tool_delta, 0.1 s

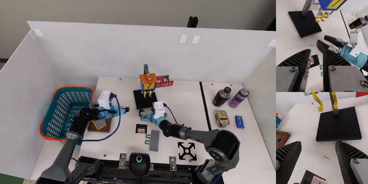R 65 857 462, -43 52 74, 90 31 30, 68. L -61 738 405, 63 61 49, 78 -54 -33, 22. Camera 952, 1 82 57, 100 -1 0

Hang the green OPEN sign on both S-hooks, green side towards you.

R481479497509480511501 L486532498482492483499
